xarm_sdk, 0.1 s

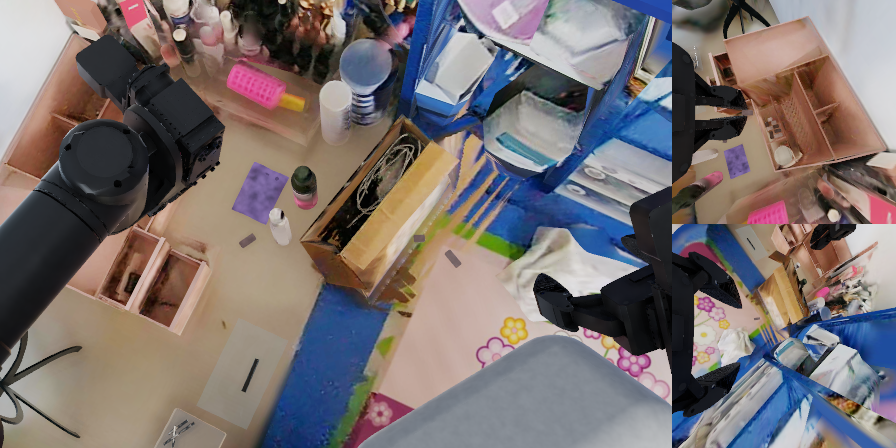R 260 -222 235, 53 10 -84, 16 -99 -2, 92. L 470 203 117, 0 25 -97, 46 -86 -22, 9. Camera 160 71 1138, 22 -6 -97, -26 -97 0
right.set_servo_cartesian([259.9, -222.1, 234.9, -178.7, -32.8, 8.3])
right.set_gripper_position(850)
left.set_servo_cartesian([469.8, 203.4, 116.9, -167.3, -6.7, 26.8])
left.set_gripper_position(80)

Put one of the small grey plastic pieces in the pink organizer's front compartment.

left.set_servo_cartesian([480.0, 211.7, 110.2, -166.5, -4.3, 35.2])
left.set_gripper_position(0)
